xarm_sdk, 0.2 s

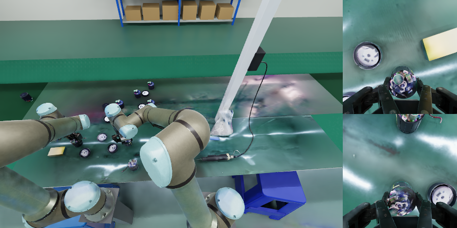R 360 239 48, 0 0 -100, -50 87 0, 56. L 346 569 48, 0 0 -100, 18 98 0, 56. Camera -120 -63 926, 63 2 -77, 4 -100 1
right.set_servo_cartesian([360.3, 238.7, 47.6, -179.8, -0.1, -150.1])
right.set_gripper_position(541)
left.set_servo_cartesian([346.2, 569.4, 47.9, -180.0, -0.1, 169.9])
left.set_gripper_position(542)

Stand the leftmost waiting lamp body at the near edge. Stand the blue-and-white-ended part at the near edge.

right.set_servo_cartesian([360.7, 239.7, 64.1, -179.9, 0.1, -150.1])
right.set_gripper_position(390)
left.set_servo_cartesian([346.7, 569.4, 62.8, -180.0, 0.1, 169.9])
left.set_gripper_position(385)
